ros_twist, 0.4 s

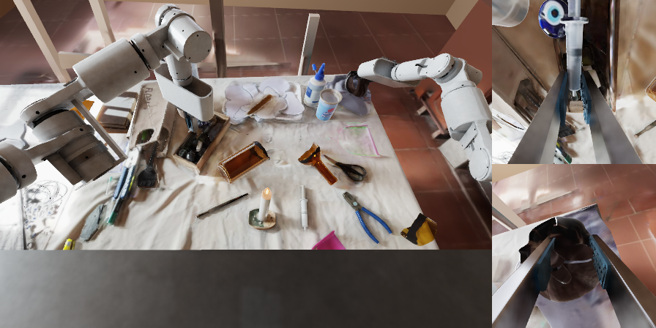R 793 -430 75, 73 11 -67, -10 -96 -26, 33. L 541 169 97, 5 7 -100, -55 -83 -9, 12. Base. Head 0 58. Camera 61 2 645, 53 0 -85, 0 -100 -1

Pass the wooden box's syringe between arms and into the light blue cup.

right_twist: {linear: {x: -0.004, y: 0.007, z: 0.035}, angular: {x: 0.01, y: 0.01, z: 0.01}}
right_gripper: {position: 0.000}
left_twist: {linear: {x: 0.000, y: 0.000, z: 0.000}, angular: {x: 0.00, y: 0.00, z: 0.00}}
left_gripper: {position: 0.003}
cmd_vel: {linear: {x: 0.000, y: 0.000}, angular: {z: 0.000}}
head: {pan: 0.00, tilt: 0.00}
